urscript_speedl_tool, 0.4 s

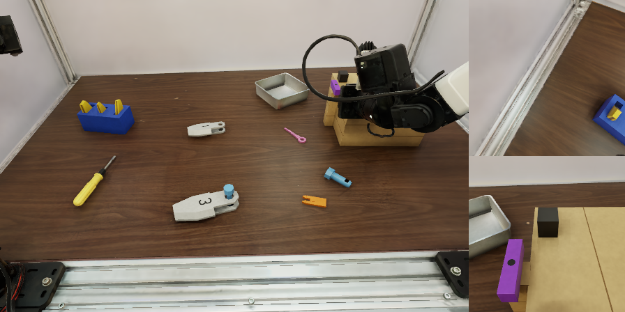R 254 344 581, 5 39 92, 100 0 -5, 20. L -471 205 534, -37 68 63, 88 4 47, 88. Camera 454, -2 66 75, 100 3 0

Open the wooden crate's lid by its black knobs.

speedl(in_tool([0.009, 0.002, -0.002, 0.02, 0.00, 0.05]), a=5) # right
rq_move(215) # right
speedl(in_tool([0.000, 0.000, 0.000, 0.00, 0.00, 0.00]), a=5) # left
rq_move(0) # left
